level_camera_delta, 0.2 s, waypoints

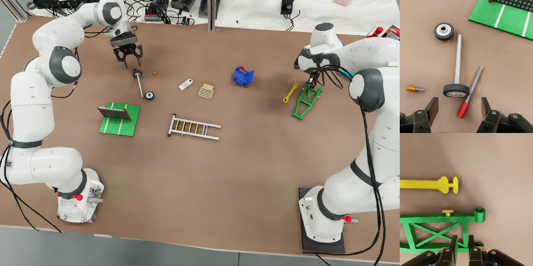R 596 1114 747, 26 95 -17, 55 0 84, 18. L -343 1099 852, 14 86 -50, -96 0 -27, 63. Camera 1162, 1 92 39, 100 -1 0

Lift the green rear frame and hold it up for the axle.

R503509501500500500501 L506514490500500500499
